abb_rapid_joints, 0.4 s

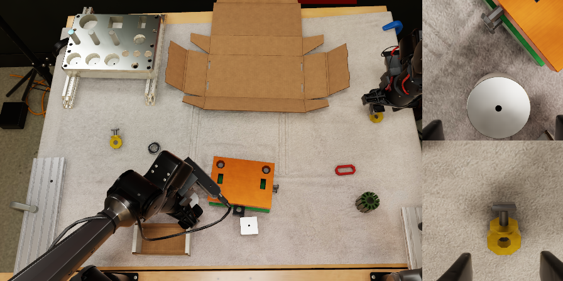R joints -5 109 -79 60 0 -12, 403 -323 60, 8 1 -100, 12 -99 0, 46. L joints -34 69 -33 47 3 11, 188 148 63, 17 -16 -97, -72 -69 -1, 74. Camera 11 33 853, 37 6 -93, 0 -100 -7
T_ROB_R: MoveAbsJ [-5.4,109.0,-79.5,60.4,-0.4,-12.0], vmax, fine, tool0;
T_ROB_R: g_MoveTo 46.2;
T_ROB_L: MoveAbsJ [-33.9,68.8,-33.2,46.6,2.6,10.9], vmax, fine, tool0;
T_ROB_L: g_MoveTo 73.7;

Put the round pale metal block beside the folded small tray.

T_ROB_R: g_MoveTo 45.8;
T_ROB_L: MoveAbsJ [-33.6,68.2,-33.1,46.1,3.4,10.8], vmax, fine, tool0;
T_ROB_L: g_MoveTo 73.9;
